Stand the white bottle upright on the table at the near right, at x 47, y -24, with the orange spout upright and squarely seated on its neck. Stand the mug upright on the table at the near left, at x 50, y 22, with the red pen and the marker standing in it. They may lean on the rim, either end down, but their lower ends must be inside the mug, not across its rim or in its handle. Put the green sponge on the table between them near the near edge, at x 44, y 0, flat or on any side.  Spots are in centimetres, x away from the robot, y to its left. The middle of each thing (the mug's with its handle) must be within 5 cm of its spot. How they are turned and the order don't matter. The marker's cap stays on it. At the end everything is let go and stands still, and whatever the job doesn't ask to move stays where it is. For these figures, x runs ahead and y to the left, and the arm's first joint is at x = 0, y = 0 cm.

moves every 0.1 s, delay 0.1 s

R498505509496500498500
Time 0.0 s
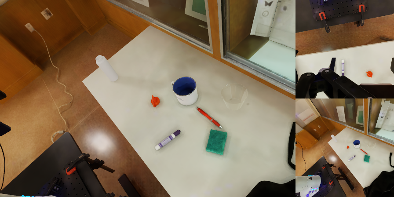C551 R408561297486599501450492586088e320505229

R497511518493500495500
R494522536493500495500
R493531551495500495500
R491540563498501497500
R489544570
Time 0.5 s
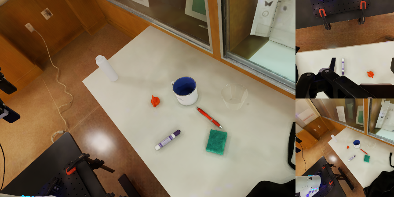C551 R406566307491599495448500586088e322502232

R488546573501502499500
R488546575
R487545575501502499500
R487545575502501499500
R487544576
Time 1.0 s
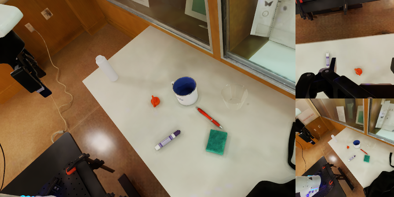C551 R402583334494600495448501585088e333496243

R487542578
R488542580502502500500
R488542582
R488543581501501500500
R490544580
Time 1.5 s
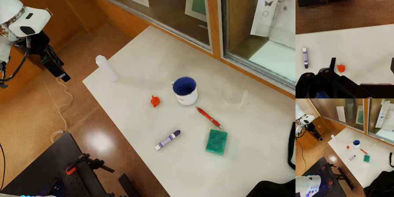C551 R396599360496600498447500585088e348492261

R491545581500501499500
R492546582
R491547583501501499500
R491547583
R490548583
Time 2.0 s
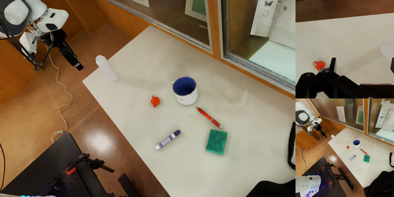C551 R391615387499600498446501584088e366497283

R491548583501501500500
R492549582
R494550581501502499500
R496545571
R498540561
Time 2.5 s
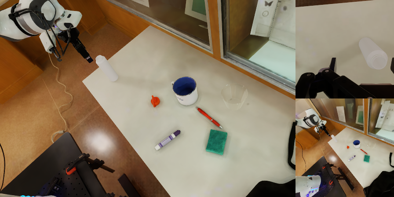C551 R385632414498600500445499584088e378512306

R502529543
R505520528
R507510515498502498500
R508503507498502497500
R507499502498502497500
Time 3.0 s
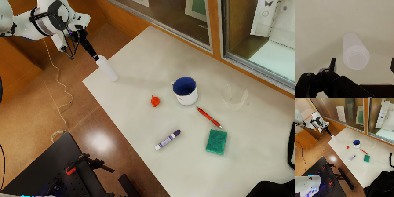C551 R383642428497600501446498584088e381525318

R506498500498501497500
R506499498498501497500
R506500498498501497500
R505500498
R503500499
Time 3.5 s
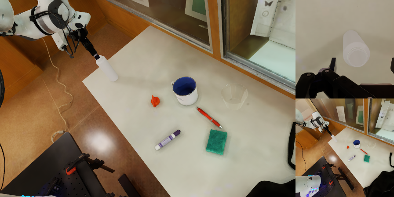C551 R385642428499600500447499585088e380525319

hold
hold
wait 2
R500508499
R501516499
R502524499
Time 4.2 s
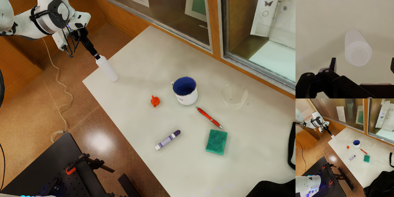C551 R385642428500600499447501585087e380526320

R502529500
R501529503
R500528505
R499522506503500501500
R499517506503500501500
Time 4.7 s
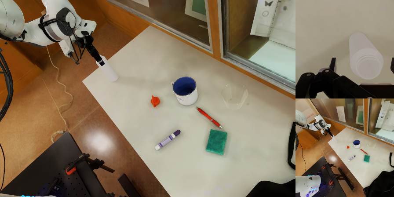C551 R386652426500600497447503585087e381530322

R499511506503500501500
R500507506503500500500
R500504506503500500494
R500502506503500500494
R499501506503500500490
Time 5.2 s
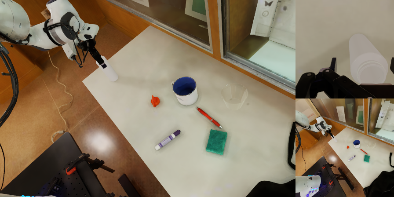C551 R386656426500600497447503585084e381532323

R499501506503500500495
R499501505503500500490
R499501504502500500494
R500501502502500500489
R500500500501500500494
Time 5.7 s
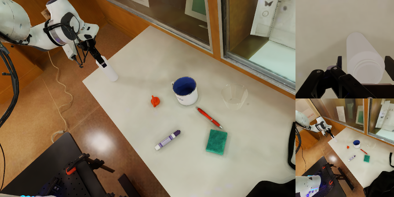C551 R386656427500600499447501585070e381532323

R500500499500500500460
R500499498500500500460
R499499498500500500460
R499500498500500500460
R499499498500500500460
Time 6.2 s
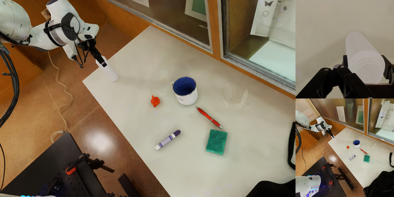C551 R386656428500600500447500585054e381532323

R499499498500500500460
R499489498
R499480498
R507474488
R513470477
R526472455
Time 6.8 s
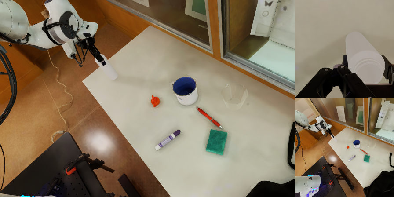C551 R387653428501600501447500585054e381530322

R538475438
R545479426
R547482419499498503490
R545484417500498504490
R542485417500498503490
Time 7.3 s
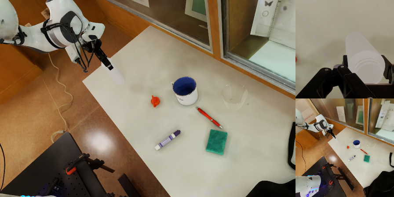C551 R404648408502600499449502586054e385518310

R541486419501498503490
R540486420501498503490
R542487422501498502490
R543487423501498502490
R544488425501498501490
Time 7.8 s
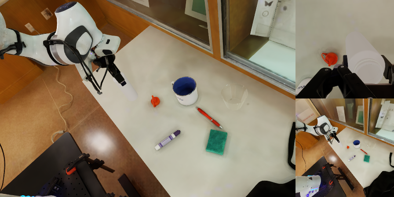C551 R423646379501600498449502586054e387508294

R544489427502497501490
R544490428502497501490
R544490429502497502490
R545491430502498502490
R546492431502498501490
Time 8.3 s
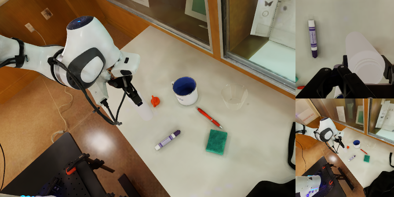C551 R442646350500600498449502586054e388502282

R546493433502498501490
R546494433502497501490
R547495434503497501490
R548496435503497501490
R549498435503497500490
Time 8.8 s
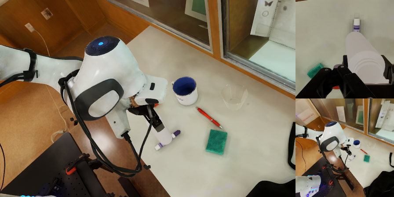C551 R460646322500600498449502586054e390501274

R550500436503497500490
R548504443503497501490
R548508450503497501490
R538514468503497501490
R529520482502498501490
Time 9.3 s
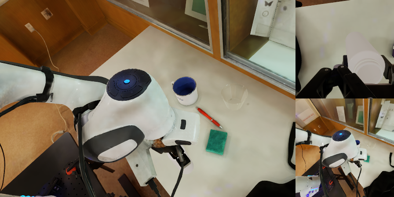C551 R476647295501600498449502586054e394502267

R519522497503498501490
R514523505503497501490
R512519507502497501490
R511515506502497501490
R511510505502497500490
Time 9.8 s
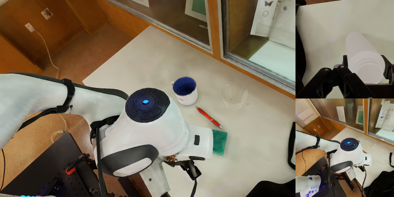C551 R479654291500600498449501586054e401506267

R511507505502497500490
R511505504502497500490
R511504504502497500490
R511503504
R510502503
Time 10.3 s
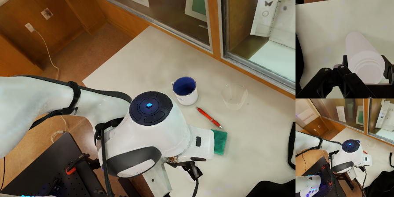C551 R479657292500600499449501586054e403507267

R510502503
R510502503
R509502503
R506502502
R502502502
R499502502
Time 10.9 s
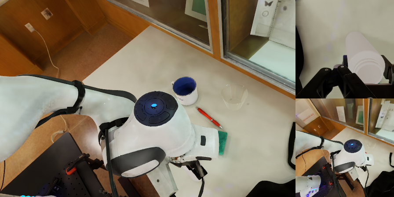C551 R482657292501600500447500585054e404508267

R497502502
R497502502
R497502502
R497501502500501501534
R497500502500501501534
R497500502500500501534
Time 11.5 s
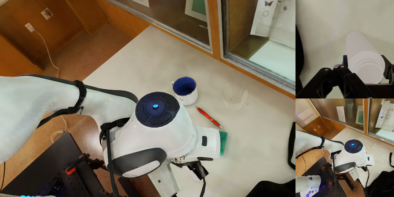C551 R483657292500600500447500585058e405509267

R497498501500500501526
R499487501500500500517
R500478500499501500508
R500468500
R498459499
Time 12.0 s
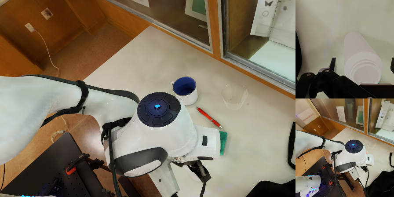C551 R483657293500600501447499585087e405509267

R495449500499502501500
R493443500499503501500
R486440512498507502486
R479439523497511503486
R470453543497517505488
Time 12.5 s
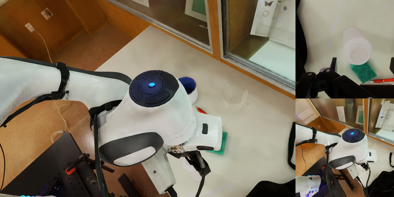C551 R483643295499600500449499586080e398504267

R464468558496520506500
R461488566496523507500
R461502568496524507500
R464513565496525507500
R468521563496526508500
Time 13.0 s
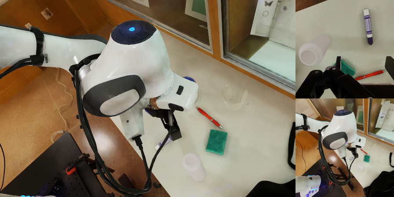C551 R471636318491600499470498595073e392502272

R470527561496526508500
R472530561496526508500
R473532561497526508500
R474534562497525508500
R475536562498524507500
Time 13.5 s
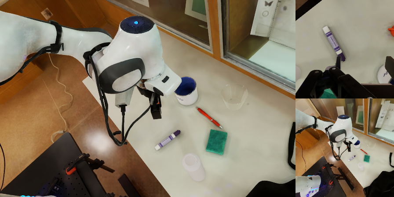C551 R458648342480598502500498600073e399509282

R476538563498522506500
R478540563499520505500
R478542562499519504500
R483539553499514502500
R487534545498509500500
